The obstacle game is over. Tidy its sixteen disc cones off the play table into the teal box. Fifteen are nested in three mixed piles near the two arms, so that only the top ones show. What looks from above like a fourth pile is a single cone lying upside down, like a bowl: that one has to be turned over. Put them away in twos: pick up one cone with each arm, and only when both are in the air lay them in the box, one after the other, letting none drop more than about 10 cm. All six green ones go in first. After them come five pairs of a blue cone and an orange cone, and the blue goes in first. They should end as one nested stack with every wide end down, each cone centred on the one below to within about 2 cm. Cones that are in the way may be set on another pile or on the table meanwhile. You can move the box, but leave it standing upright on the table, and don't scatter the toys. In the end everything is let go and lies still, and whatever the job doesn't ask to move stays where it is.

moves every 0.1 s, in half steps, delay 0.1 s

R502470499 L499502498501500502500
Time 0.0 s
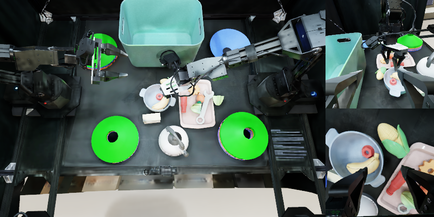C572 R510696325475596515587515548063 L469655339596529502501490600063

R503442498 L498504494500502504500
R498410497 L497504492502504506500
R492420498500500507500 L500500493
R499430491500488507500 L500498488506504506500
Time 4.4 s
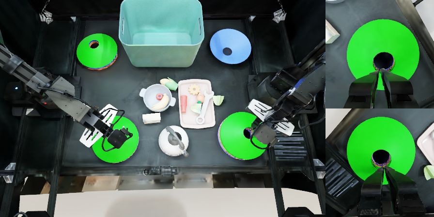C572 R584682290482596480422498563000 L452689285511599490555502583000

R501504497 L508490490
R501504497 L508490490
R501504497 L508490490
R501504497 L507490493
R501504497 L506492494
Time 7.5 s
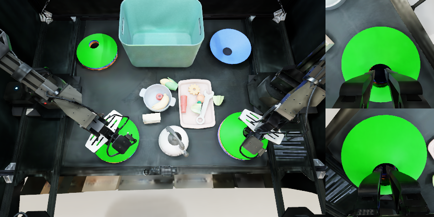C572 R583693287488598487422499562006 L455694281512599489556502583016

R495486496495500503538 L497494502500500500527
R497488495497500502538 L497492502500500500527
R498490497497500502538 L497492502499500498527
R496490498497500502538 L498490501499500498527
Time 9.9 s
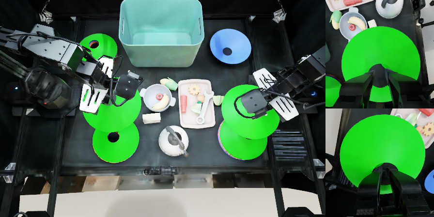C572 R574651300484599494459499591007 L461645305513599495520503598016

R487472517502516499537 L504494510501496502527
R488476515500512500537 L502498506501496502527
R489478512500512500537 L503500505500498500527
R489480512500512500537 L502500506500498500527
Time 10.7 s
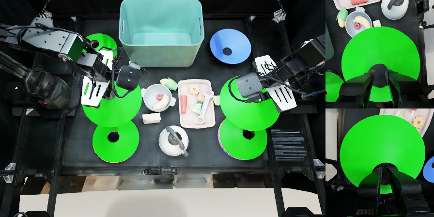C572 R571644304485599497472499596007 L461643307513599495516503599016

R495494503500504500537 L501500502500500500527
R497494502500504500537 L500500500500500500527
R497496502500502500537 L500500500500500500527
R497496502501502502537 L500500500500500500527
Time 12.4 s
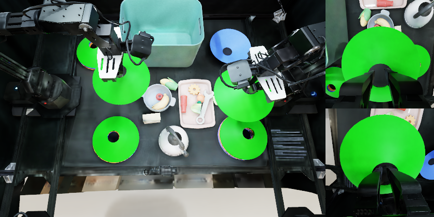C572 R566643310485599499480498598007 L468643327513599498498502600017

R482498521501506502537 L525500577500484500527
R482500521500504500537 L525498577499482498527
R483500522500504500537 L525498577497482499527
R483500522498506501537 L523498578498482501527
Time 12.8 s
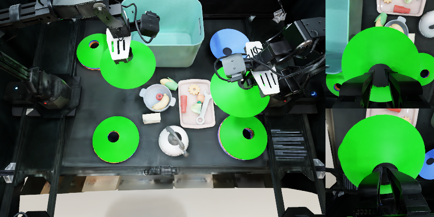C572 R564643314485599499484498599007 L472643341514599500487502599017

R483498522499506503537 L524498579500482500527
R483498522498504501537 L523498578500482500527
R484500520500504500537 L525498577499484498527
R484500520500504500537 L524496579499484498527
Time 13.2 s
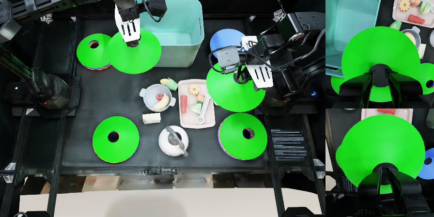C572 R561643318485599500488498599007 L476643355513599501475502597017

R482500521501504502537 L524496579501484497527
R483498522498506501537 L523496578500482500527
R483498522498506501537 L523496578500482500527
R483498522499506503537 L523496578500482500527
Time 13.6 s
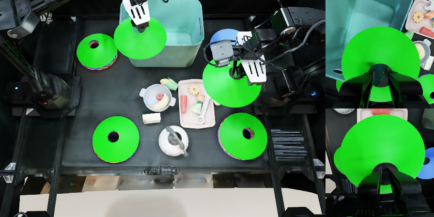C572 R558643322485599500492498600007 L481643370513599502465502594017

R484498520501504502537 L522494579501482497527
R482498521500504500537 L523504578501482497527
R483498522500504500537 L527518573502482499527
R484498524500506500537 L526522564502482499527
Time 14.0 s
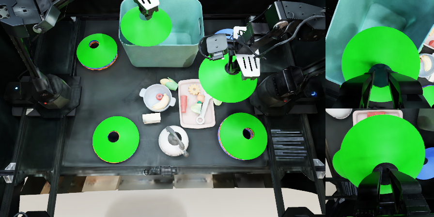C572 R555643325485599501496498600007 L485645383513599504455502589017

R485498521500504500537 L524540542502490499527
R485498521498504501537 L522554524501498497527
R485500521498504501537 L522564512501502497527
R485500521499504503537 L519572504499502498527
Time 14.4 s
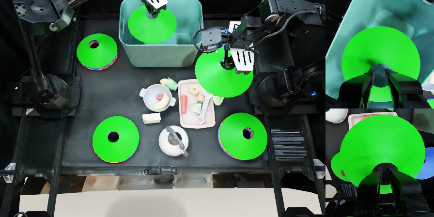C572 R552643329486599502500498600007 L490653391513599505449502586017

R484498520501506502537 L519576500500504500527
R484496520501506502537 L520576494500504500527
R484498520500504500537 L521576492500504500527
R483498522500504500537 L522576491500506500527
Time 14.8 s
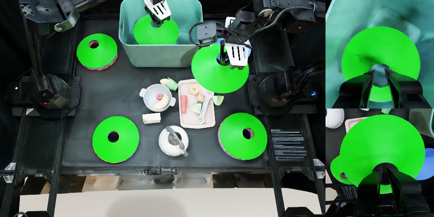C572 R549643333485599502503498600007 L493667393513599505449502586017

R485498521498504501537 L521572489500506500527
R491498513498502501537 L514546489502504499527
R492496510499502503537 L508536490502504499527
R492496510501502502537 L505532490500504500527
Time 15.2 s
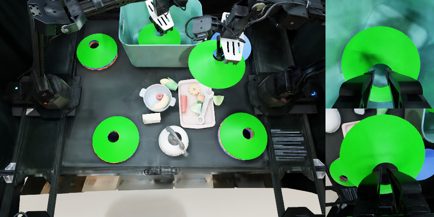C572 R547643336486599502507498600007 L496679393513599505451502587017

R492498510501502502537 L504534491500504500527
R494498509501502502537 L504528491499504498527
R495498508500500500537 L504522488501504497527
R495496508499500503537 L504518488500504500527
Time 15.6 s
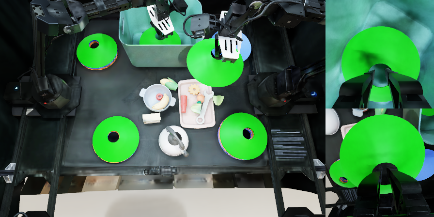C572 R546643338486599503508498600007 L497685393513599505451502587017

R496496505499500503537 L502514489500504500527
R498494504499500503537 L502510489500504500527
R497496502500500500537 L502510489502504499527
R498496501500500500537 L502508492500502500527
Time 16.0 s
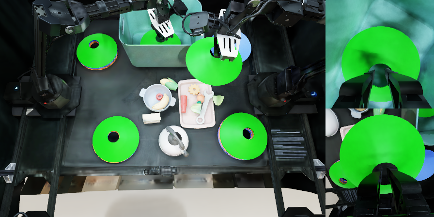C572 R545643339485599503509498600008 L497689393513599504451502587017

R500498500501500502537 L502504489500502500482
R501496502501500502537 L501502490500502500482
R500496500499500503537 L502496492501502497489
R502496499499500503537 L500496493
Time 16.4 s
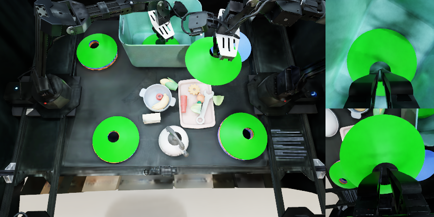C572 R545643339486599503509498600008 L498691392512599504451502587000

R502498499500498500537 L499494491
R500500500500500500537 L500500500500500500500
R500500500500500500537 L500500500
R500500500500500500537
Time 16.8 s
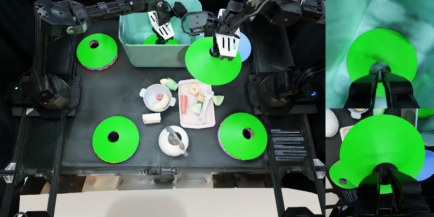C572 R545643339486599503509498600008 L498692392512599504451502587000

R500500500500500500537 L500494500
R500500500500500500537 L501494502
R500500500500500500537 L500494500
R500500500500500500537 L493464500
R500500500500500500537 L486438500
R500500500500500500537 L482410502502498496500
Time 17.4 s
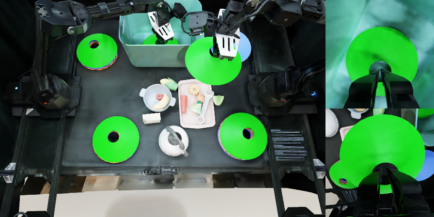C572 R545643339486599503509498600008 L496691392511599503451502587000

R500500500500500500537 L489420505503498493500
R500500500500500500537 L481420507503496493500
R500500500500500500537 L470418505502496496500
R500500500500500500537 L463404505502494496500
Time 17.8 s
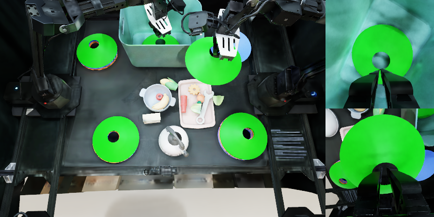C572 R545643339486599503509498600008 L493681391511599504451502587000

R500500500500500500537 L471424507502496496500
R500500500500500500537 L467428504503496493500
R500500500500500500537 L458424505504496495500
R500500500500500500537 L449416502502494496500
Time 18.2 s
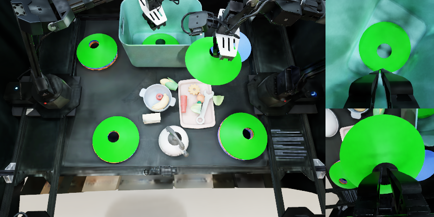C572 R545643339486599503509498600008 L488669391512599504449502586000

R500500500500500500537 L458440501
R483500525500506500537 L451452501501492497500
R466500550500510500537 L441456497501488497500
R455500567500514500537 L430452497501484497500
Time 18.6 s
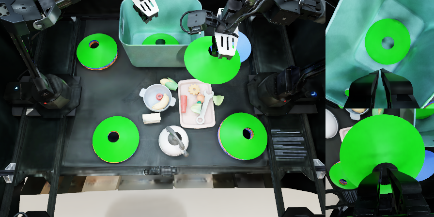C572 R543643341486599503511498599008 L481660391512599505446502584000

R468500546500510500537 L448464500502486499500
R468500544500510500537 L445476499502482499500
R461498551500510500537 L436482496502476499500
R454500565500514500537 L424480496502470499500
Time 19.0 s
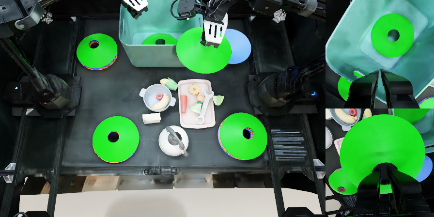C572 R536643350486599505519498598008 L471654390513599507438502579000

R471500547500510500537 L443486500502478499500
R470498545501508502537 L441494500501480497500
R462496552499510503537 L430500497502476499500
R455496564499514503537 L416498494502470499500
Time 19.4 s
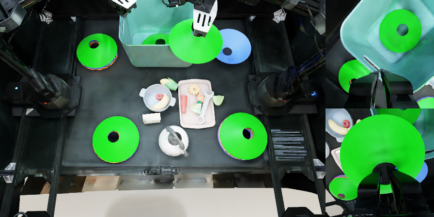C572 R530643359486599506525498597008 L460652389513599510428502569000

R471496547500510500537 L440500498502478499500
R470496545500510500537 L447504498502480499500
R462496552501510502537 L444508498500478500500
R456496566499514503537 L432510498500474500500
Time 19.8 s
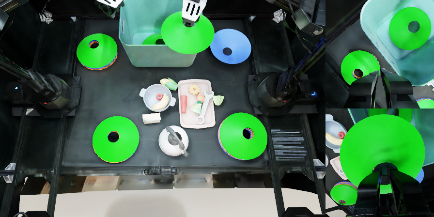C572 R523644369486599507532498595008 L449651388512598512419503558000

R472494546501512502537 L451508501500482500500
R471500544500512500537 L455514500500482500500
R460500549501514502537 L453520497500480500500
R454506562499516503537 L442524499500474500500
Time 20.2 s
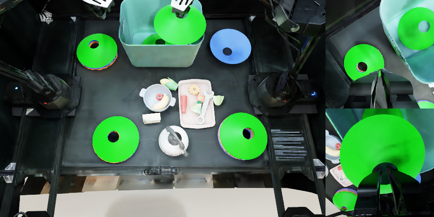C572 R516644378487599507539498592008 L440652387512598514413504548000

R473500543501512502537 L461518501501482502500
R479520527501506502537 L461526501501486502500
R474540514501502502537 L458536498500486500500
R467558516501500502537 L450542499500484500500
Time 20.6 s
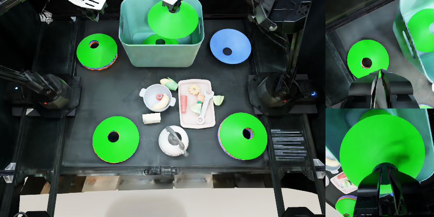C572 R510648385487599508544498590008 L433655386511598516408504539000

R473568510500500500537 L452550502498486501500
R478574502500498500537 L458558501499490503500
R482576497500498500537 L460564500499492503500
R489550493500498500537 L471546499
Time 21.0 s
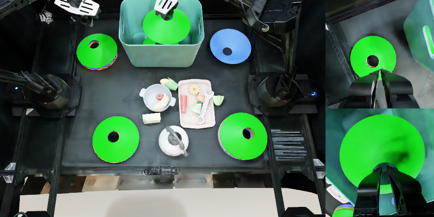C572 R505661388487599508544498590008 L425663386510598518405504532000

R487548494500498500537 L477552501
R482558490500496500537 L477564501
R479568490500496500537 L477572501
R486548490500496500537 L481556500
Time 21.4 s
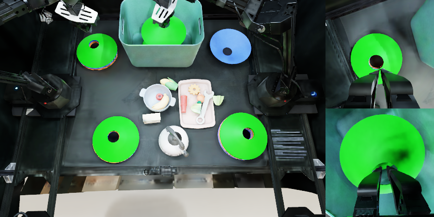C572 R502672389487599508544498590008 L422671386510598518405504531000

R493540488500498500537 L486550500
R495536489500498500537 L487552499
R495534489500498500537 L488552500495500503500
R496530490500498500537 L488544500
